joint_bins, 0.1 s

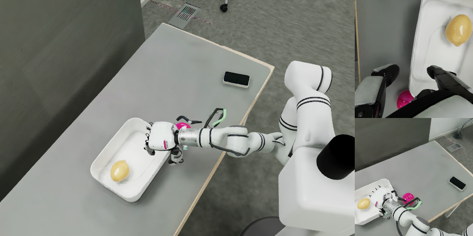R joints 7 -112 -122 111 -48 -61 18, 303 327 126, 11 4 -99, 98 19 11, 51, tips 36 32 149, 34 109 157, 9 70 85, -9 71 80, -29 73 76. Camera -12 687 1143, 30 -43 -85, -83 -56 0

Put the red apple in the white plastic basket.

131 140 138 140 154 121 117 175 128 127 128 128 129 128 128 128 128 128 128 128 128 128 128
